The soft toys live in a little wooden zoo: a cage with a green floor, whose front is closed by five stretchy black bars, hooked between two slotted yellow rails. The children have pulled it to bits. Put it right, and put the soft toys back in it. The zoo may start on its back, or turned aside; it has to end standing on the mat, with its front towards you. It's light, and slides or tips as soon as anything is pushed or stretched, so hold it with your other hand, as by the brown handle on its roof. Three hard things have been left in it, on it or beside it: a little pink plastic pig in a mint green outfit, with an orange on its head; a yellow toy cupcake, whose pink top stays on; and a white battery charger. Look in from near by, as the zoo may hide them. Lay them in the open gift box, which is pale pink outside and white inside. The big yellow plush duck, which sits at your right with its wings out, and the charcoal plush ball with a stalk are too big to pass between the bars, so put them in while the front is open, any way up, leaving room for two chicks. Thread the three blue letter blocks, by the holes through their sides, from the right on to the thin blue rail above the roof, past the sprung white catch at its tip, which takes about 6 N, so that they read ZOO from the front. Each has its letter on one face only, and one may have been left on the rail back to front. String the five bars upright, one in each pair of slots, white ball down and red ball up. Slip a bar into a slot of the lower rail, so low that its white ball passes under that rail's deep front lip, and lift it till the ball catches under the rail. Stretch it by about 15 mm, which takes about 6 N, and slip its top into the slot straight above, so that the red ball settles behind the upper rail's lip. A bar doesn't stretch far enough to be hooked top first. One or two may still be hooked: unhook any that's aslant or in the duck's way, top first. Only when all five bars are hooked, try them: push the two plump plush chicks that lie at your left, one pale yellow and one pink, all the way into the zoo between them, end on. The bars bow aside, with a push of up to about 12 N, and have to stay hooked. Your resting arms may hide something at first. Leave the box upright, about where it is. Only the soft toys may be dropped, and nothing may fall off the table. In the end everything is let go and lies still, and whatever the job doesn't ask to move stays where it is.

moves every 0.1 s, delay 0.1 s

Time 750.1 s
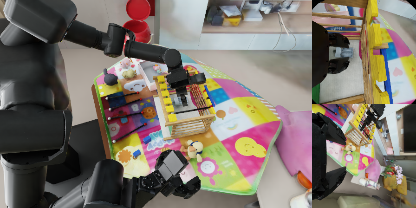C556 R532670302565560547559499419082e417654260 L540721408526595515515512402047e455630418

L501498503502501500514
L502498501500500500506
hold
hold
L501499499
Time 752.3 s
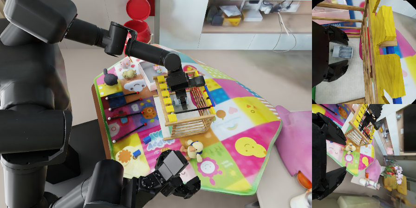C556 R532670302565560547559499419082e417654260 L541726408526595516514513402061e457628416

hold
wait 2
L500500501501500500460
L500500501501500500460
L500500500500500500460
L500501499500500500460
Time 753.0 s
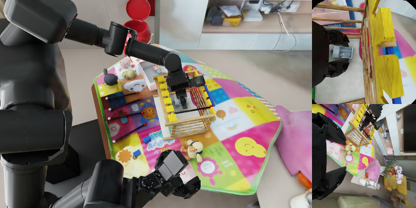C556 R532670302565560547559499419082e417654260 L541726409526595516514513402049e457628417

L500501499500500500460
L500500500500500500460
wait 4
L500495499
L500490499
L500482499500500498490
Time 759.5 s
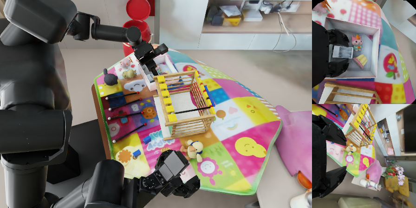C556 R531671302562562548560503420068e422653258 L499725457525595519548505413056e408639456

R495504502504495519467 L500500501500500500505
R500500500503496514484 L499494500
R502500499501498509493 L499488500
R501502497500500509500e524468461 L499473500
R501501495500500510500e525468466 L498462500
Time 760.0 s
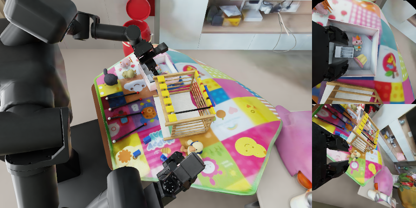C556 R528673305542572556563521425035e438647248 L498720457524595519548505413060e408637457

R501500495501500510500e525471473 L504450500499502499473
R503500495501500509500e522477482 L507443499499503498473
R504501506502499512500 L519441499496505495479
R504501517504498516500 L528445496493508494492
R512497527504500514500e545477498 L532445498493509494500
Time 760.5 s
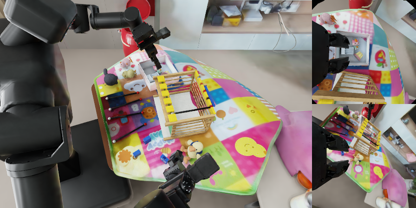C556 R528673309524576560559538429035e453635239 L504694455529595511541498409035e411630461

R517494534503502510500e540475498 L533445496493509494500
R521492544503504506500 L534451492494509495500
R523490550503505503500 L534458488495508496500
R523488554502506502500e534489515 L534472479498507499500
R524487554501506501500e534495522 L534482473501506501500
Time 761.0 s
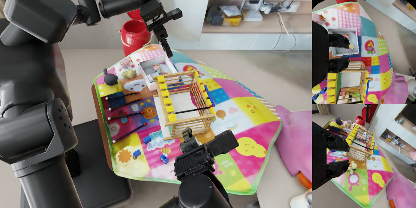C556 R538667332521575563548548427035e472628244 L521672450536593497527487405034e427620460

R522493547497506501500 L535497463504505504500e543482480
R519496545494506502500 L536506460506504505500e546481473
R518502537489507502500 L531511463507503506500
R517506532486508502500 L527511467506502506500
R514512524481508502500 L518507478504501504500
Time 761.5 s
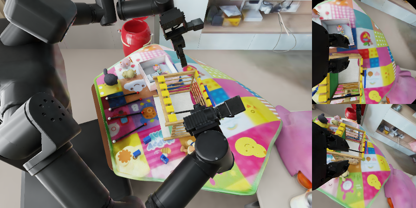C556 R549668352526584547536537414035e488627261 L537675431527596503522497402034e447614449

R513515519477508503500 L511503486503501502500
R511516516477508503500 L505502496
R511516514479508503500e524480545 L502500498
R507512509485505502500e518478529 Le499493505
R507506503490503501500 Le499493505
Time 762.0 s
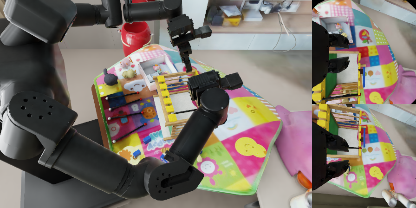C556 R554675359526596510522504403035e499623282 L540676427525597505521499402034e453611442

R503503500495502501500 L500499503
hold
hold
hold
hold
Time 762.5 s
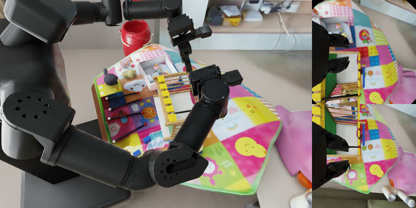C556 R554676360525597505521500402035e502620286 L540676428525597506521500402034e453610443

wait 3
R501508501 L502507500
R502515502 L504514500
R502526503 L505523501
R503533503e502496503 L506530501
R503529501e503494502 L504527501
R506520497 L503521501
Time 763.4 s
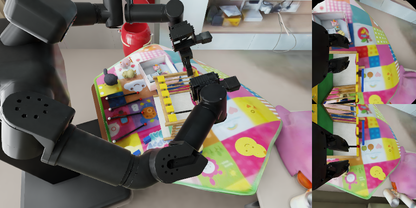C556 R556688361525597506521500402035e502620288 L543687428526597506521500402034e455610440

R503510500500499500465 L502511500500500501465
R499504502500499500465 L500503500500500501465
R499501501500499500474 L501499500500500500475
R499500501500499500489 L500500500500500500488
R499500501500499500488 L500500499500500500488
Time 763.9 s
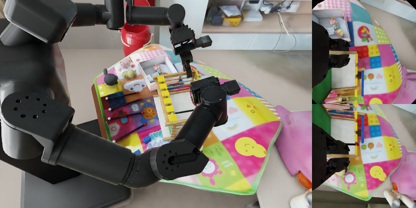C556 R557690360525597505521500402012e502620288 L543690428525597505521500402012e456611439

R499500501500500500488 L500500499500500500488
L500500500
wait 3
R499496501 L500495499
R499492501 L500491499
R499487501501499497490 L500486500501500497490
R498483501501499494490 L499482499501500494490
R493480501502499491490e498495476 L493480499501500490490
R490480501503499488490e496496471 L490479499502500487490
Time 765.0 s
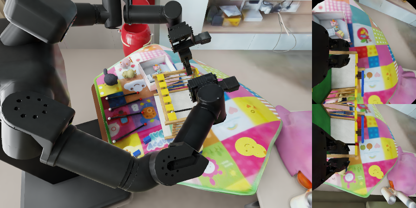C556 R556684361532594507521500402012e501620283 L542682429532594508521501402012e449614444

R490479500503498486490 L488479498502500486490
R489480500503498486490 L488480498503500486490
R488482500503499486490 L488481498503500486490
R488483500503499486490 L487482498503499486490
R488484500503498487490e494498482 L487484498503499486490
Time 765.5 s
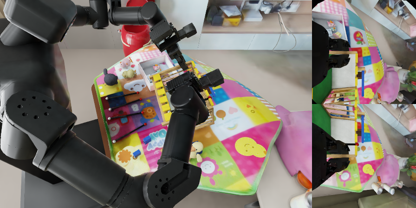C556 R552673361555582513522500403012e498620271 L536672428555583513523501403012e431623457

R488485500503499487490e494497483 L487484498503500486490
R489486500503499486490 L487485498503500486490
R488489500503498486490 L487488498503500486490
R488492499503499487490 L487491497503500486490
R488493499503499487490 L486492497503500487490
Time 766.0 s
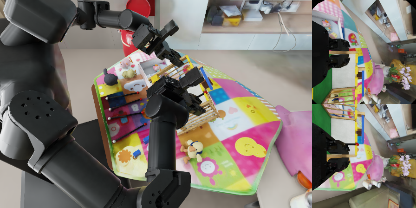C556 R547666361574564518524500403012e493622264 L531665428574565519524501403012e415628462

R488495499503499487490 L486493497503500487490
R488497499503499487490 L486495497503500487490
R488499499503499488490 L485498497503500487490e468511498
R488501498503499488490 L485500496503500487490e469512496
R489503498503499487490 L485502496503500487490
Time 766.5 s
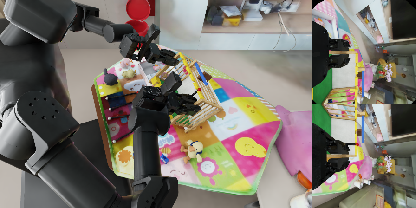C556 R542662361588542523525500403012e487628260 L525661428588543523525501403012e400632463

R489505499503499487490 L485504496503500487490
R489508499503500488490e479522498 L485506496503500487490
R489509498503500488490e477524498 L485508496503500487490
R489511498503500488490 L485510496503500487490
R490512498503500488490 L486511496503500487490
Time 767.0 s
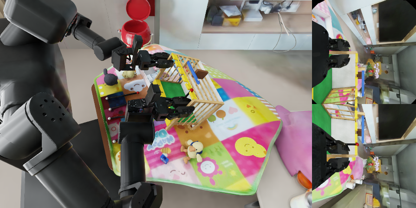C556 R536663360595517526527501404012e478638259 L518662427595517526526501404012e388636459

R491514498502500488490 L486513496503500487490
R491515498502499487490e474522504 L486514496503500487490
R491517498503499487490e470524506 L486516496503499487490
R491519496503501488490 L486518495503500488490
R491519497503501487490 L486518496503500487490
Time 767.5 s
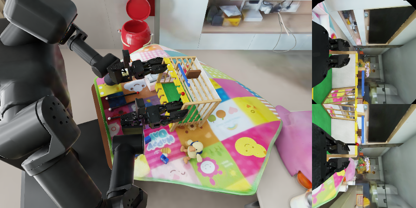C556 R531669360596492528528500404012e467648262 L512669427596492528528500404012e384645450

R492519498503500486490 L487517496504500487490e499524469
R495520497502500490490e476519517 L489519495503500490490e502522471
R497518498501500492490e475517515 L491517496502500492490
R500514497501501496490 L496513496501500496490
R503512498 L499510497
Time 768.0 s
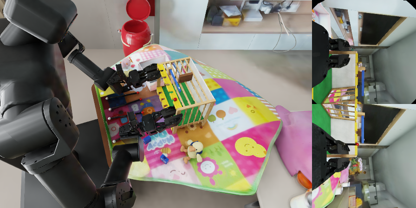C556 R527678360593475528529500404012e459655270 L507677426593475528529500404012e385653440

R503504499 L500503497
R502500499e494502500 L500499497
R502499499e494502499 L500498497
R502499499 L500498497
R502499499 L500498498
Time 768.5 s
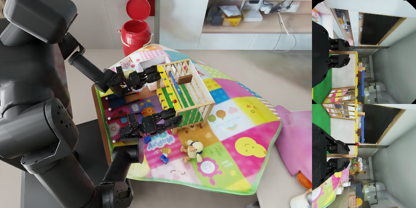C556 R527679360593474528529500404012e456657271 L507679426593475528529500404012e386654438

R502499499 L500498498
R502499499 L500498498
R503499499 L500498498
R503499499 L500498498
R502499499 L500498498
R502499499 L500498498
R502499499 L500498498
R502499499 L500499498
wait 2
R501501500 L500501499
R501503500 L500503499
R501502500500500500516 L500502499500501499516
R501501500500500500516e495502500 L500501499500501500516
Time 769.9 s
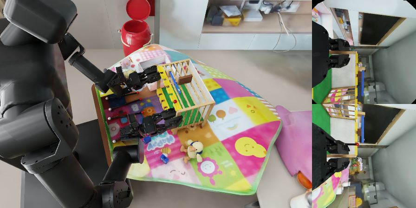C556 R527680359593474527528500404013e456657272 L507679426593474527528500404013e386655437

R500501501499500500514e495502500 L500501500500500501513
R497503501499500501507 L500503503500499501506
R497502502 L500504504
R497502501 L500505504
R497502501 L500504504
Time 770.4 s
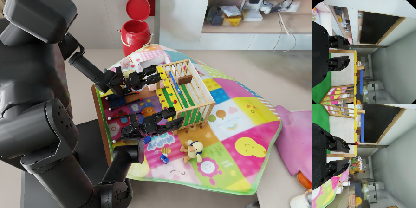C556 R528679359593474527527500404027e455657271 L507678425593473526527499404027e386654438

R497502501 L500504504
R497502501 L500503503
R497502501 L500504503
R492502500 L494503502
R487501498 L489503500
R475502494 L474504497501499502500
R466502490e473501486 L462504495501500503500
R475516482498498506532e473498479 L456511505503507507516
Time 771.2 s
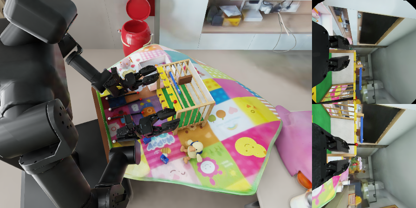C556 R520679357592473528528499404027e452656267 L498677422593473525526500404027e380650442

R491529471497498511532 L455516516505514511516
R506535465496497512525 L456520527508518514513
R513539466496497514511 L457520527508520515505e479451539
R520537466495497514500 L457521531508519515500e485453533
R524533467495496514500e505483476 L457521532508519515500
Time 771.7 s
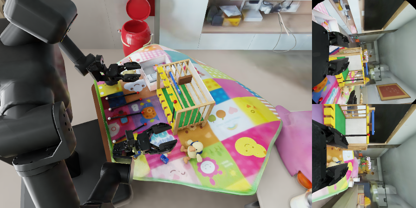C556 R524697340595498532532500405059e449651255 L476684431599493489490513401042e370631458

R526524471496496512500e506483479 L458521532509520515500
R525518474496498510500 L458520533509519515500
R517511484497498506500 L459520534509519515500
R511505493499498503500 L459519533509519514500
R504503498 L468515529508514511500
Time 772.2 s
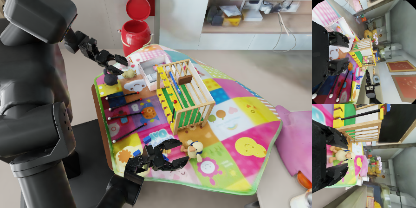C556 R535706329592515536536500407059e452644247 L453693443585521452448518416042e369615467

L477512524506510508500
L481510519505509507500
L482510520505508507500
L481509520505509507500
L481510520505509507500
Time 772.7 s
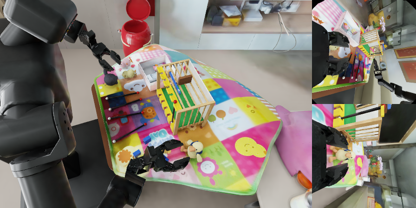C556 R535706328592515536536500407059e453644247 L441698450569536438429516431042e370612469

L482510520505508507500
L483510519504508507500
L483511519504509507500
L485511520505509507500
L486511520505508506500
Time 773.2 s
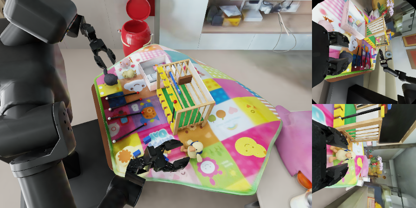C556 R535706328592515536536500407059e453644247 L429704457550549428415510448042e372616468

L486510520504508506500e503514495
L480514522505511508500
L476517526506513509500
L484513521505509507500
L497507515504504503500
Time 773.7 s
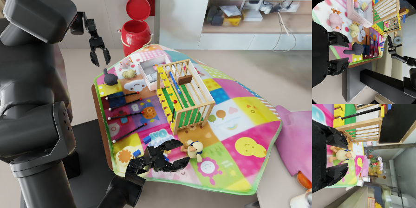C556 R535706328592515536536500407059e453644247 L417711466525560424405500469042e376624466

L499502509
L503500505
L502499503
L502500503
L502500503
L502500503
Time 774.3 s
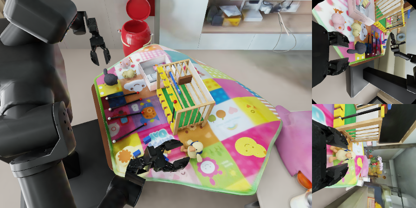C556 R535706328592515536536500407059e453644247 L416712468522562424404500472042e379626465

L503499503
L503499503
L503499503
L502499503
L502499503
L502499503
L502500502
L502500503
L501500503
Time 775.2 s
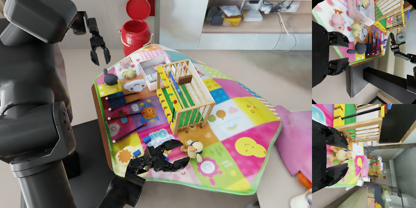C556 R535706328592515536536500407059e453644247 L416711468522562424404500472042e379626465

L502499502
L503499502
L501500503
L501500503
L502500502
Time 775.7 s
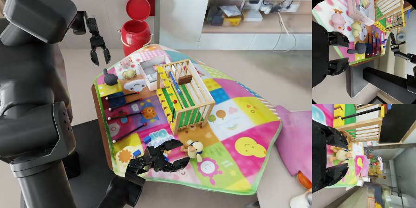C556 R535706328592515536536500407059e453644247 L416711468522562424404500472042e379626465

L502500502
L501500503
L501499503
L502499503
L502500503
L501500503
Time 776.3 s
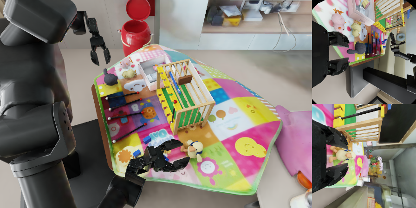C556 R535706328592515536536500407059e453644247 L416711468522562424404500472042e379626465

L502500502
L502500502
L502499503
L501499503
L501500503
L502500503
L502500502
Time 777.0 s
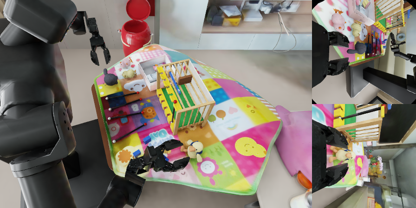C556 R535706328592515536536500407059e453644247 L416712468522562424404500472042e379626465

L502499502
L502499503
L501500503
L501500503
L502500502
